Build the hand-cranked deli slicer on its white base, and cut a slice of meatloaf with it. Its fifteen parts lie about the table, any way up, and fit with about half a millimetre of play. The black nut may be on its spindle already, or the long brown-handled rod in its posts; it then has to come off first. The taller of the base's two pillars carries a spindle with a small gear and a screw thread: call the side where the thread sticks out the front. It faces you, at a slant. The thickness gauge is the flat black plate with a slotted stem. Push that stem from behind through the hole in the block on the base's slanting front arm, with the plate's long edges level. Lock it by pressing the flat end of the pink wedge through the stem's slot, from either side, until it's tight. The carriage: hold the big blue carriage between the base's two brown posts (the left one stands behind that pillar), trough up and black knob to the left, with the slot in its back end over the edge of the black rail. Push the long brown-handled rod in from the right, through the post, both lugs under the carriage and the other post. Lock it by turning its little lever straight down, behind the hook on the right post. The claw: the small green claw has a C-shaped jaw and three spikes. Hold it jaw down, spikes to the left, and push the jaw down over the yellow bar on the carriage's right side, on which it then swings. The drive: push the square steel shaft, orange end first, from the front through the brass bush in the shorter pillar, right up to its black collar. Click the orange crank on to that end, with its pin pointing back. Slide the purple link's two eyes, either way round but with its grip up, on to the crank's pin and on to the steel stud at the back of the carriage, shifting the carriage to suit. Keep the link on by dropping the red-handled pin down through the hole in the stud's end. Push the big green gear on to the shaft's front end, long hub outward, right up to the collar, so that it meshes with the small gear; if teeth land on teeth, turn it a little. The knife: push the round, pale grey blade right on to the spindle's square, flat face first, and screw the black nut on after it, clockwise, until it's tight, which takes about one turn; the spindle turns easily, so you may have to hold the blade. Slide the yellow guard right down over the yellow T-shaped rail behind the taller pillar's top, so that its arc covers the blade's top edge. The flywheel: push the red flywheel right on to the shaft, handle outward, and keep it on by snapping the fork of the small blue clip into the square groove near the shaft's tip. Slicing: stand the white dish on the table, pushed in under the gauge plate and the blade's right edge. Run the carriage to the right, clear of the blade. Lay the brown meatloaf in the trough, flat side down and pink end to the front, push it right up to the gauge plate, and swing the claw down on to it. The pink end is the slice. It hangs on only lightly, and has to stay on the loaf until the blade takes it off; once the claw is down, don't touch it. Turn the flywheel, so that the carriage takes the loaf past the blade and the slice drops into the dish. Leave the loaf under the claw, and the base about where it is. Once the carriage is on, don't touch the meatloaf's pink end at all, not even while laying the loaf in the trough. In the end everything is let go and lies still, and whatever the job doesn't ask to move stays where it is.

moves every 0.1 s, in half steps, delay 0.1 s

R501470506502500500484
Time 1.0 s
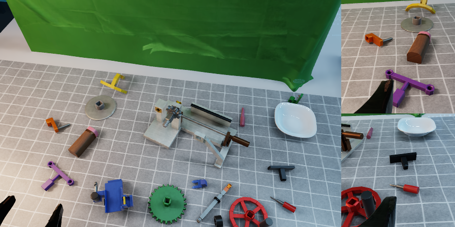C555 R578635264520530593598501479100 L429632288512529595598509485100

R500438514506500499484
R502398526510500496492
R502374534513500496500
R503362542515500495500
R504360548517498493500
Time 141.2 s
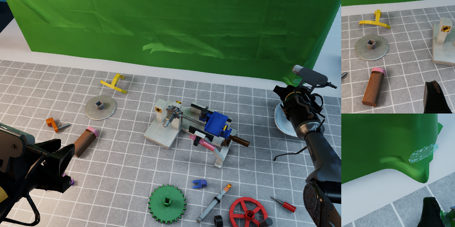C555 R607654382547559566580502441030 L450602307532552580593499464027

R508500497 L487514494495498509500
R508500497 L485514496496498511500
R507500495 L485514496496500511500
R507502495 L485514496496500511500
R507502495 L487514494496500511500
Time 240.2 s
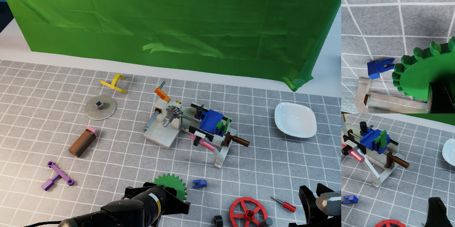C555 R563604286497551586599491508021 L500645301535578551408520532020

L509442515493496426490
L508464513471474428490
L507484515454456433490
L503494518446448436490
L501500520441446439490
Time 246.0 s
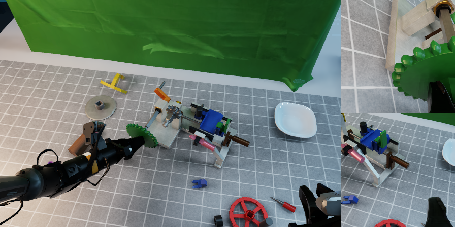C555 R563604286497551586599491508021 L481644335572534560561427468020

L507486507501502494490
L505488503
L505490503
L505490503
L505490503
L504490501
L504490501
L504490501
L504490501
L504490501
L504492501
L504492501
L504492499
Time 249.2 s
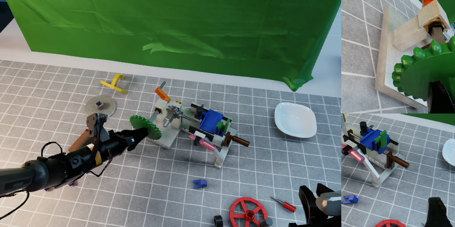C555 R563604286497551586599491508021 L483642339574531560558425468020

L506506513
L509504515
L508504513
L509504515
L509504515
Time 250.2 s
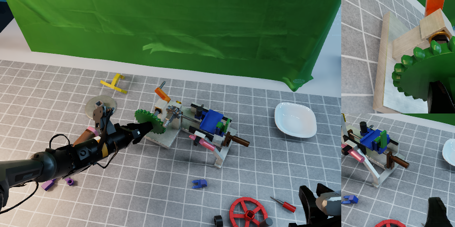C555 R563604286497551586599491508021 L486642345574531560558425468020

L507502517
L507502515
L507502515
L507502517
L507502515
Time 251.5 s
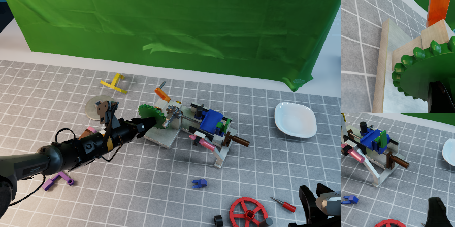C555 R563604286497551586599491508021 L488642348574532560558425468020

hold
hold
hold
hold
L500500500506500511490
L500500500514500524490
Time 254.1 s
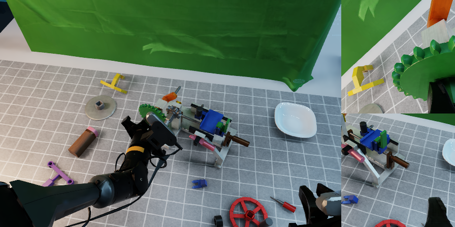C555 R563604286497551586599491508021 L488642349512536592563569465020

hold
hold
hold
hold
hold
hold
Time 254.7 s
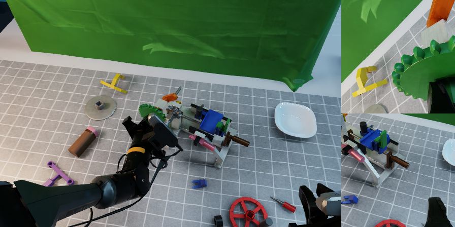C555 R563604286497551586599491508021 L488642349511536593563570465020

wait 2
L501500504
L504500510498500500490
L506500513
L511500514
L511500516498498498490
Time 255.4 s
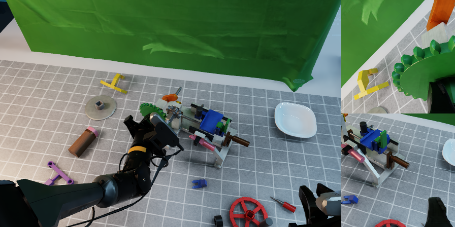C555 R563604286497551586599491508021 L488642350511535593561571466020

L508500513
L508500513
L509500515
L508500513498498498490
L508500509
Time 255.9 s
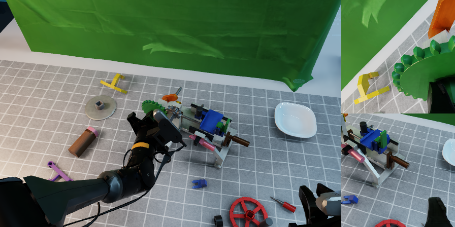C555 R563604286497551586599491508021 L490642352510535593561572467020

L500500500500500500490
hold
hold
hold
L500500502500500498514
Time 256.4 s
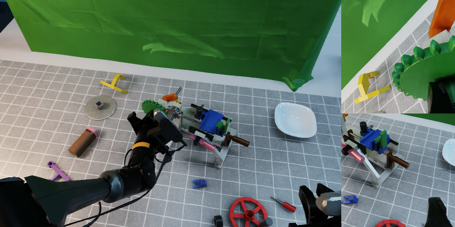C555 R563604286497551586599491508021 L490642352509535593561572467020

L500500502500500498509
L500500502500500500507
hold
L495490470
L494480440
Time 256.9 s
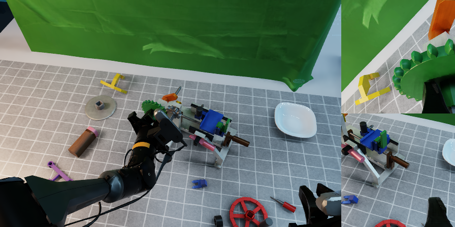C555 R563604286497551586599491508021 L490642352510534593561572467029

L482456410505510503500
L476436395509522507500
L466430388514532510500
L468430384518536511500
L461446381518538509500
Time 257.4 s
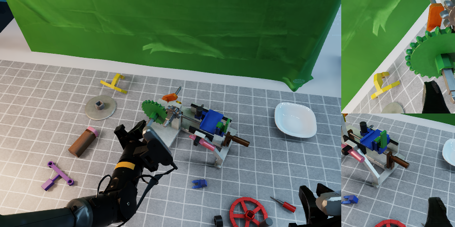C555 R563604286497551586599491508021 L485631334520529594553577465029

L454458378517538507500
L439490417495514481500
L426516458472490456500
L426536497454468437500
L427548515448458432500
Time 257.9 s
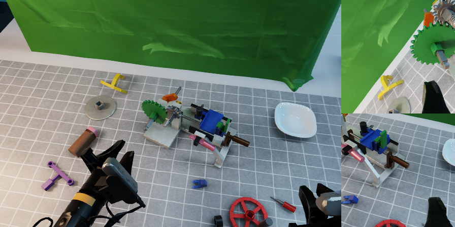C555 R563604286497551586599491508021 L473625318533526591560569459029

L432552518447454428500
L436548517448450426500
L442542514452448423500
L447536513456448422500
L451534511458446420500
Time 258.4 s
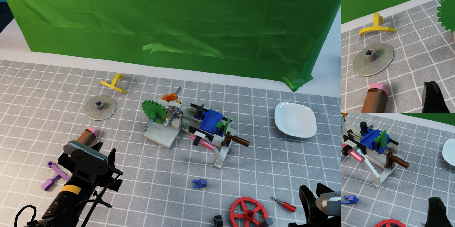C555 R563604286497551586599491508021 L461633321519541589592524469029

L457532508462446419500
L462528505466446419500
L466526502467446418500
L470522501469446418500
L474518501471446418500
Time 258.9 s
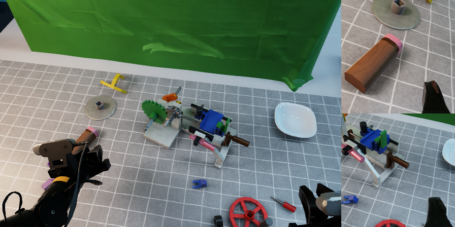C555 R563604286497551586599491508021 L450639324510555583593465512029

L478514502473444417500
L480512501475444417500
L484508503477444417500
L488506502477444417500
L492500503481446416500
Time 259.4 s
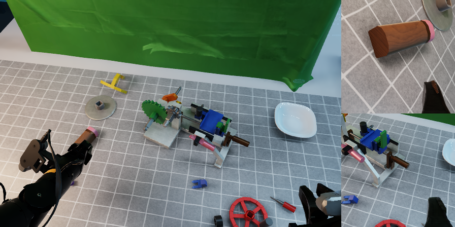C555 R563604286497551586599491508021 L444642325509563578550430551029

L495496505483446416500
L495490507483448414500
L494486511485448413500
L479486506479454414500
L464488502475460415500
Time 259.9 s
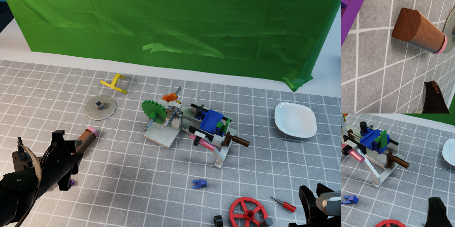C555 R563604286497551586599491508021 L439641327512565575484427566029

L445500475462462423500
L436512448451468431500
L429524419441462439500
L428530399434462447500
L441530393435460454500
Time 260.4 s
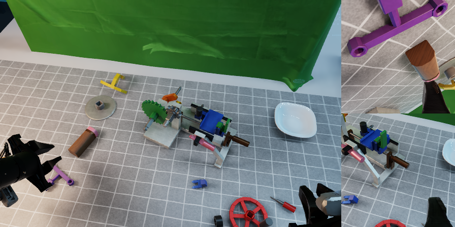C555 R563604286497551586599491508021 L422643318523578558437466570029

L449526391439462462500
L474528419452472472500
L491530447466482480500
L506520475481492487500
L510510488492498489500
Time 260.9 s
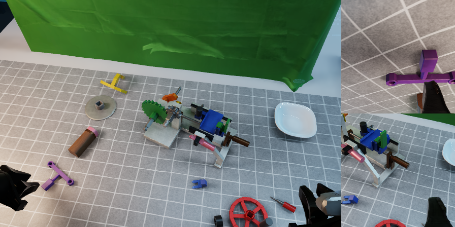C555 R563604286497551586599491508021 L413649304525588539421496561029

L513504492494500491500
L513504492496502490500
L515502493497502492500
L515502493497502492500
L517502493497502492500
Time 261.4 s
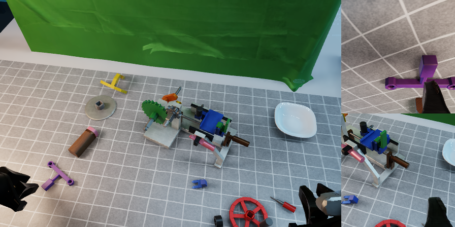C555 R563604286497551586599491508021 L413649304525588539420497560029

L515502493497502492500
L515502493497502492500
L515502493497502492500
L515502493497502492500
L515502493497502492500
L513502494497502492500
L511500496497500494500
L508500497
L504500499
L504500499
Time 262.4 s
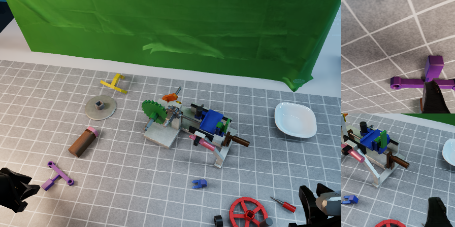C555 R563604286497551586599491508021 L414649303527589538420499560029

L504500499
L504500499
L504500499
L504500499
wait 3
L505510503
L507522507
L510532512
L507536517
L503530520
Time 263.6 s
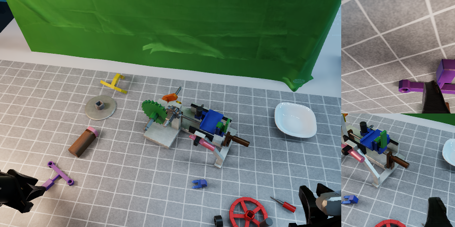C555 R563604286497551586599491508021 L418653303531588536420504560029

L501526518
L500522514
L498520513
L498518511
L498516511
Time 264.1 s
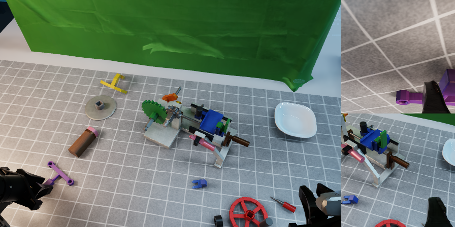C555 R563604286497551586599491508021 L419658306530588536420503560029

L498516511505502503500
L498514511
L495510507
L495506505
L492504503
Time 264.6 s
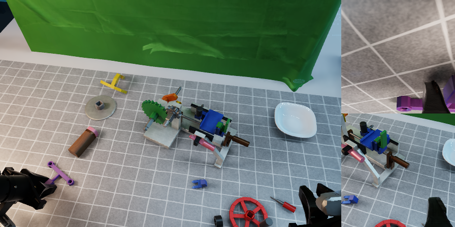C555 R563604286497551586599491508021 L420660307531588537420502560029

L494504503
L494504503
L492502503
L492502503
L492502503
L492502503
L492502503
L492502503
L494502503
L496502501
hold
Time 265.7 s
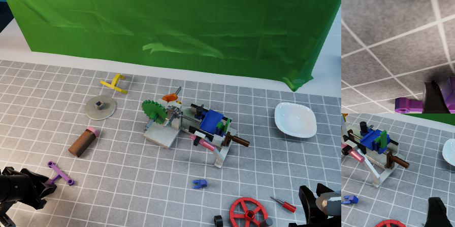C555 R563604286497551586599491508021 L419660307530588538420501560029

hold
hold
hold
hold
L500500500500500500471
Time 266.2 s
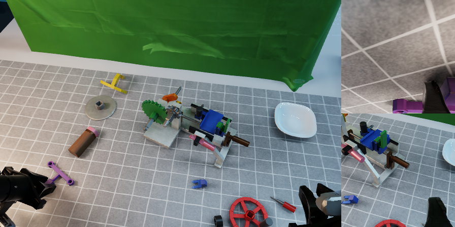C555 R563604286497551586599491508021 L419660307529588538420500560029

L500500500500500500471
L500500500500500500485
L498500500500500500485
L500500500500500500485
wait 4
L499472504500502502490
L499444508501506504490
L493430542507530519490
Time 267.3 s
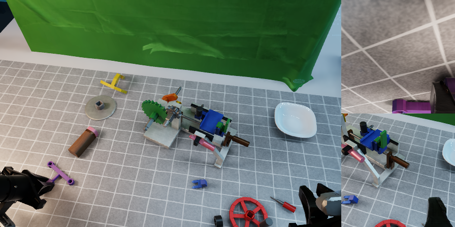C555 R563604286497551586599491508021 L419659308529588538420500561015

L486430571514554536490
L486436596520568547490
L488444606521572553490
L497444610522574555490
L502440615524574557490
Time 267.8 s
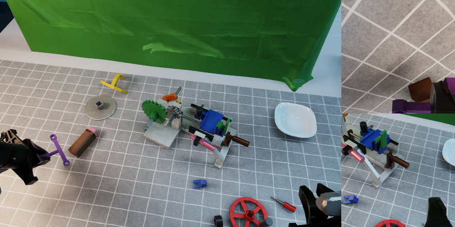C555 R563604286497551586599491508021 L417646326519590539456472585015

L512434616526570556490
L518430615526568556490
L528426613528564556490
L534422612530560554490
L543418608530556554490
